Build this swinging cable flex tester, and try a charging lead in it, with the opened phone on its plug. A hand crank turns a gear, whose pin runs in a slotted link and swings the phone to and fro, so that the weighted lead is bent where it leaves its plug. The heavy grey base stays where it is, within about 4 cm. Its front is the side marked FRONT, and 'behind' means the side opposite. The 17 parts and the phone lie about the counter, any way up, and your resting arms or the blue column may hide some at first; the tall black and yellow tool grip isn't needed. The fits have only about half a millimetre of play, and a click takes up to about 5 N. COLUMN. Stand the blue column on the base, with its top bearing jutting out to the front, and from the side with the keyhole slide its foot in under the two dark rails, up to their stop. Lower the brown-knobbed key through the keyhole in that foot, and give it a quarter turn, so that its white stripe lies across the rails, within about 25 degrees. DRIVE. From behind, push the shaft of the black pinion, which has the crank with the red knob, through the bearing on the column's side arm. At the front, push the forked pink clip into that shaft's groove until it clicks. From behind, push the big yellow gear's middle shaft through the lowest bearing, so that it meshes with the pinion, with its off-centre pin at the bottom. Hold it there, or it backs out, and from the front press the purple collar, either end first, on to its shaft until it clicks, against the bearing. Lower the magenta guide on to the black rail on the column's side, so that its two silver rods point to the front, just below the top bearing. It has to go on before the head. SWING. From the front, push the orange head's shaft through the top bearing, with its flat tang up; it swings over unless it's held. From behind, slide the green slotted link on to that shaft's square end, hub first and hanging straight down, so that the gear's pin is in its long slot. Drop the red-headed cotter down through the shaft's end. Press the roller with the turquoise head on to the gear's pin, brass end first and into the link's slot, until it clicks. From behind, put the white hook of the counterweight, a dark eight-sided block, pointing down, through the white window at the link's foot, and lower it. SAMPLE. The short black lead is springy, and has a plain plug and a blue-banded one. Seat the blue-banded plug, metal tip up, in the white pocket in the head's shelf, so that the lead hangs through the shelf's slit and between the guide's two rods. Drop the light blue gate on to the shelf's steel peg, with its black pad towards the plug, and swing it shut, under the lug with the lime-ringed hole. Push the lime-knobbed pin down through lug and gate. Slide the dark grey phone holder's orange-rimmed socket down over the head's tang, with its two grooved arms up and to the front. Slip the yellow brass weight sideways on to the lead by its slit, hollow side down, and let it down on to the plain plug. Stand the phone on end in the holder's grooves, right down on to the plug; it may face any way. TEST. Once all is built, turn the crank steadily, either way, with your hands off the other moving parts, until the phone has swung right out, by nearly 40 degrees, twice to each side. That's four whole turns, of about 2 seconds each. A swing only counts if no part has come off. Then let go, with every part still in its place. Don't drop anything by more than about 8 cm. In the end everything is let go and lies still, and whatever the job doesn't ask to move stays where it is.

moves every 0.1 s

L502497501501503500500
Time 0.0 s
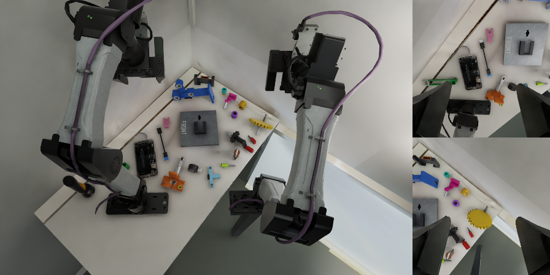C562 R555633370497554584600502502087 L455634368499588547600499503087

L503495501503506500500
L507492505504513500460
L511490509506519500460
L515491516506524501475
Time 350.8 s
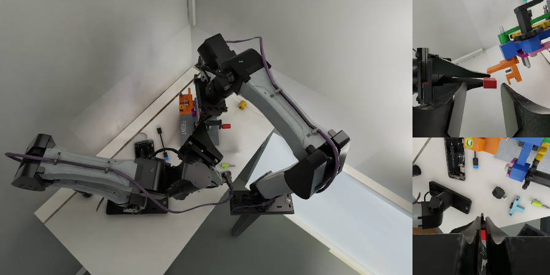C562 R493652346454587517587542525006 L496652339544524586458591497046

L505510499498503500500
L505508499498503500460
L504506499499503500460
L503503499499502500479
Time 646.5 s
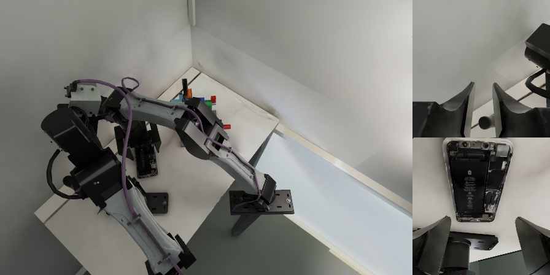C562 R446697339504600502596495528086 L413632332446530579579551535024

R491501504498508503500
R492499505499506503500
R493498505500504504500
R493498506500503504500
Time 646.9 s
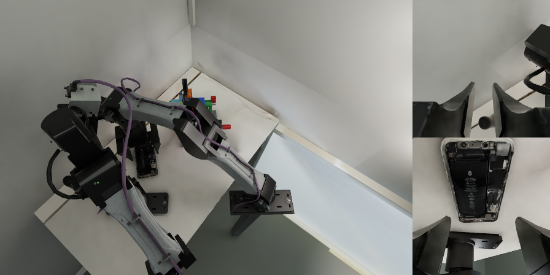C562 R445697339505600500597495524086 L413632332446530579579551535024

R493498506500502504500
R493498506500502504500
R493499506500502504500
R494500504500501503500
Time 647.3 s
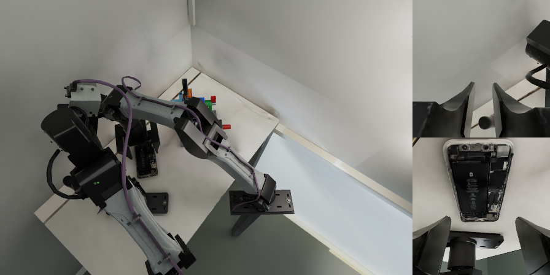C562 R445697340504600499597496523086 L413632332446530579579551535024

R495501502
R495501502
R496500502
R497500501
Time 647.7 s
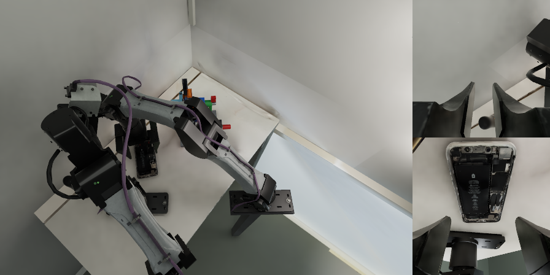C562 R444697340503600499597498522086 L413632332446530579579551535024

R498500501
hold
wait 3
R500504500
R499508501501500500500
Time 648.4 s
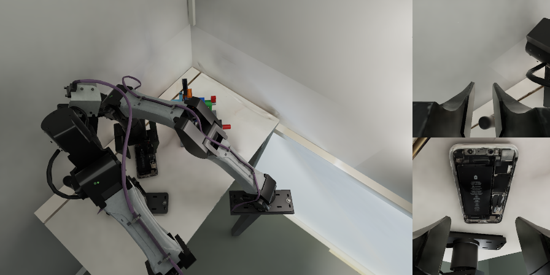C562 R443697340501600500597499522086 L413632332446530579579551535024

R500515501
R502521500
R504522499500500499500
R504520499
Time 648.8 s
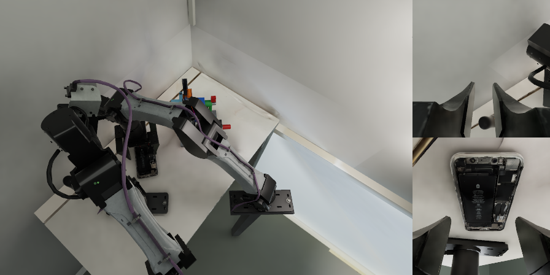C562 R443701340500600500598500522086 L413632332446530579579551535024

R503517500
R503515500
R503512499
R504512499
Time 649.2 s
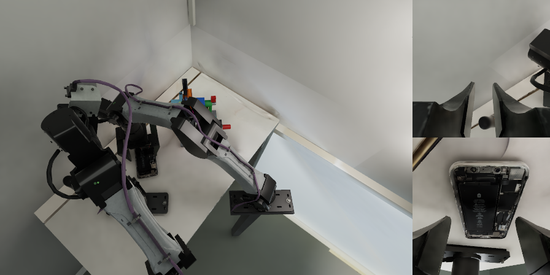C562 R442705341499600501598501522086 L413632332446530579579551535024

R504513499
R505512498
R506512498
R507512497
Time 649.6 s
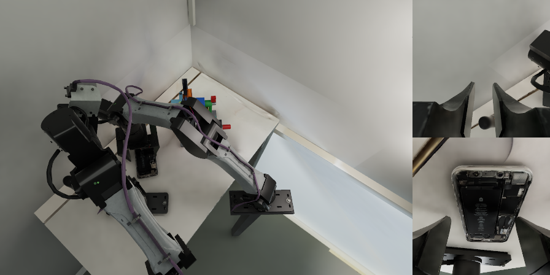C562 R442706341498600501597502522086 L413632332446530579579551535024

R507511497
R507511497500500497500
R507511497500500497500
R507511497499500497500
R508511497499500497500
R508511497499500497500
R508511497499500497500
R508511497499500497500
R508511497499500496500
R508511497499500496500
R508511497499500496500
R507511497499500497500
R507511497499500497500
R507504497499500497500
R508497497499500496500
R508490497499500497500
R508483497499500497500
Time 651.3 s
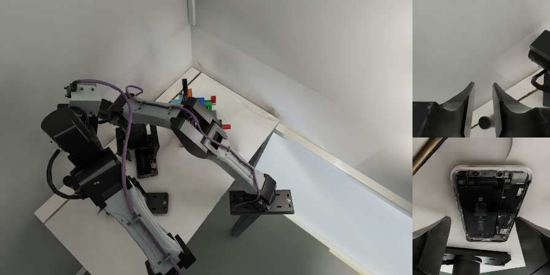C562 R442706341499600501597501522086 L413632332446530579579551535024

R507476497499500497500
R506470498
R506475498
R508483497500500497500
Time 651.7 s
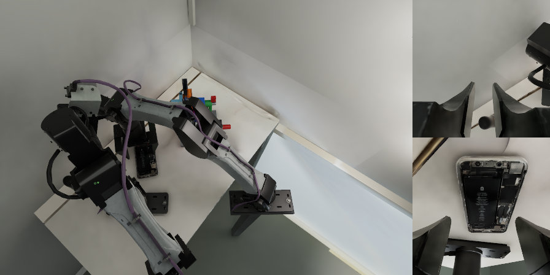C562 R442701341499600501597501522086 L413632332446530579579551535024

R509488496499500497500
R507489497
R506489498
R505489498
